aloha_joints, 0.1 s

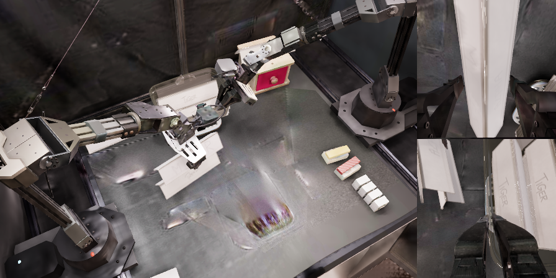R joints -31 10 24 54 24 -72, 197 -8 117, 3 71 -71, 100 -5 -1, 3. L joints 15 -4 36 0 47 3, 92 147 92, 2 -17 -99, 98 18 -1, 62. Camera -388 331 928, 50 -26 -82, -46 -89 0
[0.263, -0.064, 0.623, -0.008, 0.820, 0.052, 0.96, -0.541, 0.182, 0.412, 0.941, 0.420, -1.253, 0.04]

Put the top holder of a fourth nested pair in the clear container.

[0.332, -0.110, 0.526, -0.012, 0.958, 0.137, 0.31, -0.541, 0.182, 0.412, 0.941, 0.420, -1.253, 0.00]
